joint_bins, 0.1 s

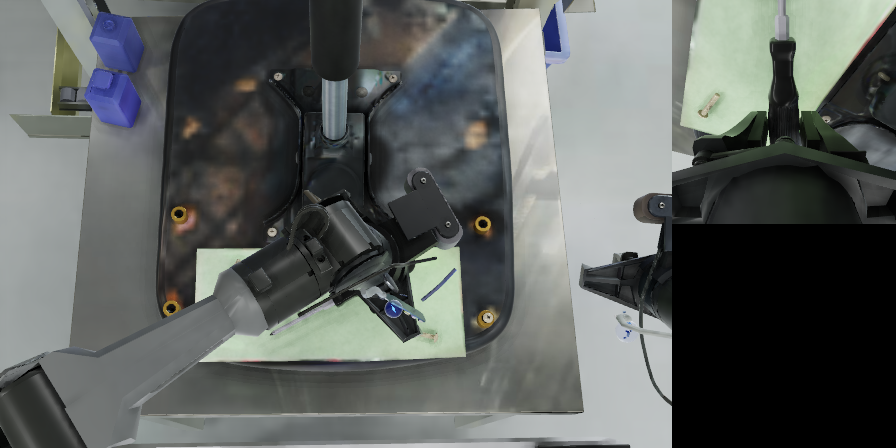R joints -6 55 -42 1 54 -1, 225 -322 127, 48 -6 -87, 12 99 0, 23. L joints -56 104 -89 -2 64 9, 228 -55 108, 13 -25 -96, 90 43 1, 25. Camera 27 3 919, 30 0 -95, -2 -100 0

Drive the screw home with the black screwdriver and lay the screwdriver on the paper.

128 128 128 128 128 128 70 126 122 132 130 115 125 0
